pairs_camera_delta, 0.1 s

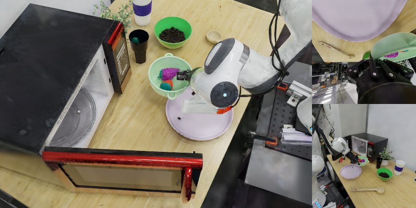R 121 -109 1070, -14 -25 96, -99 -3 -15, 8. Camera 972, 0 -54 -84

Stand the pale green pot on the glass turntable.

position x=-31 y=+17 z=-21 rotation rx=-0.6 ry=-5.6 rz=-9.5 grip=-8
